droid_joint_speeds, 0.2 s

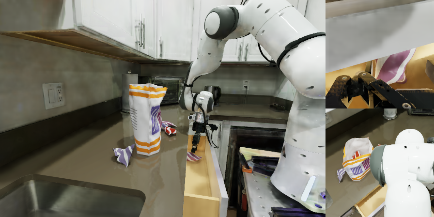R joints -26 41 -17 -123 54 143 -90, 364 -315 -119, 11 30 -95, -4 95 30, 79. Camera 236 538 309, 35 -91 -21, -93 -36 2

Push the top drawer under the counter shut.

[0.07, -0.30, -0.13, -0.18, -0.19, -0.09, 0.11, 0.09]
